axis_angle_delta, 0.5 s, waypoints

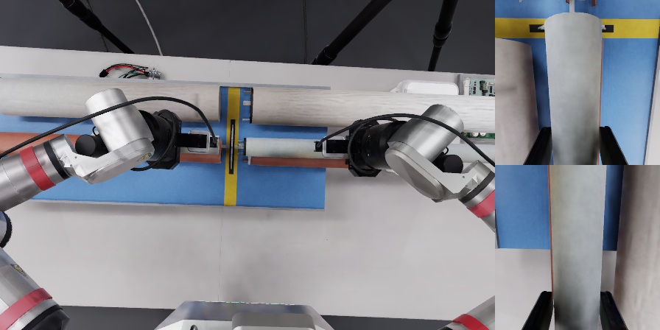R 342 -234 240, -3 19 -98, 100 2 -3, 42. L 338 172 238, -4 -19 -98, -100 -1 4, 43. Camera 309 23 1095, -1 -2 -100, 5 -100 2

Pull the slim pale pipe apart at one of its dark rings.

right position: -6.2 18.6 -0.1; rotation: 0.65 0.01 -0.76 0.3; gripper: 0.0
left position: -6.2 19.0 0.0; rotation: -0.96 -0.06 0.27 0.3; gripper: 0.0
